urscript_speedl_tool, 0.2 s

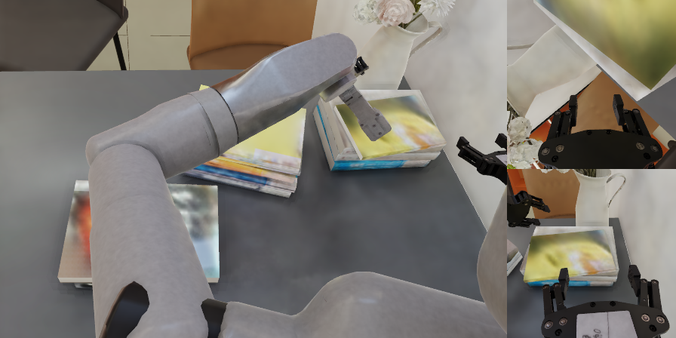R 484 516 460, -18 30 94, 98 -3 20, 70. L 302 597 666, 46 62 63, -64 73 -25, 43. Camera 737, 14 81 57, 99 -17 0

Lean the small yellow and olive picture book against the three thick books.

speedl(in_tool([0.000, 0.000, 0.000, 0.00, 0.00, 0.00]), a=5) # right
rq_move(0) # right
speedl(in_tool([0.003, -0.001, 0.000, -0.01, 0.01, -0.01]), a=5) # left
rq_move(93) # left
